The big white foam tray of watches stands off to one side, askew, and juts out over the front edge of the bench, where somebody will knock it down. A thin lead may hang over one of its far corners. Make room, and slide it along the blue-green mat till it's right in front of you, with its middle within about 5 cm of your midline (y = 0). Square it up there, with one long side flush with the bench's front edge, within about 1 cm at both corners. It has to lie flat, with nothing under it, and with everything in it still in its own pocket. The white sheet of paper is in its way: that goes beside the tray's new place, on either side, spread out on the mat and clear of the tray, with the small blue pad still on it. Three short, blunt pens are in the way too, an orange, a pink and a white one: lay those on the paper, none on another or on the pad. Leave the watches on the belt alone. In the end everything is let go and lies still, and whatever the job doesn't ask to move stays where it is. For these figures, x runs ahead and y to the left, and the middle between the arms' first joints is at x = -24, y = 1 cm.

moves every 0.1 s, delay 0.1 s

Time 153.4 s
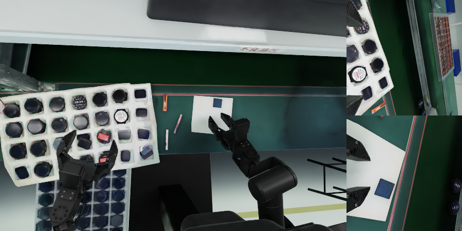C581 R583720259483578560596501527047e618664147 L472678247522559578596501472108e481639118

R501503499e508500502
R502500501
hold
hold
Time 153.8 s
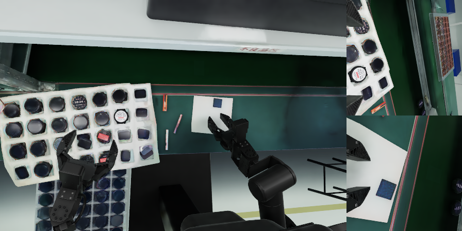C581 R583721259483579559596500527047e620664147 L472678247522559578596501472108e481639118

hold
R501502500
R501504500
R500506499
R500506499e511500503
R500506499e513500504
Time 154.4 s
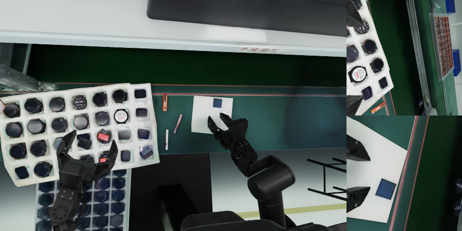C581 R583723259483578560596501527047e620664147 L472678247522559578596501472108e481639118

R503506501
R501505500
R500505499
R500506499e511499503
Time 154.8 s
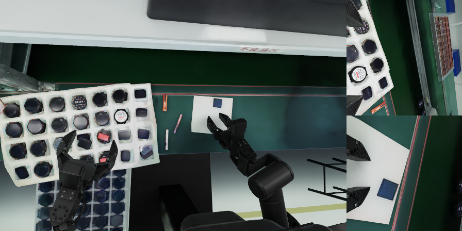C581 R584725259483578560596500527047e624664148 L472678247522559578596501472108e481639118

R500506498e513499504
R501506499
R500500500500500500500
R500500500
